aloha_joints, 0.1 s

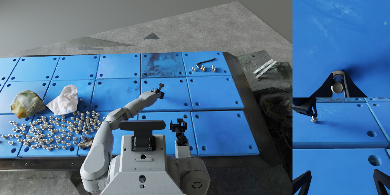R joints 31 -4 -3 125 -5 -27 0, 442 -254 159, 92 0 -40, 0 -100 0, 89. L joints 57 6 -77 -52 82 41 -28, 751 -130 90, 47 -22 -85, -41 -91 1, 15. Camera -90 -26 1371, 54 2 -84, 0 -100 -2
[0.989, 0.101, -1.346, -0.899, 1.438, 0.708, -0.482, 0.16, 0.543, -0.078, -0.060, 2.180, -0.089, -0.477, 0.007, 0.99]

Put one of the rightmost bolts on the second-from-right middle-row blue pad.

[1.010, 0.105, -1.386, -0.898, 1.469, 0.689, -0.480, 0.44, 0.541, -0.080, -0.064, 2.178, -0.092, -0.478, 0.009, 0.99]
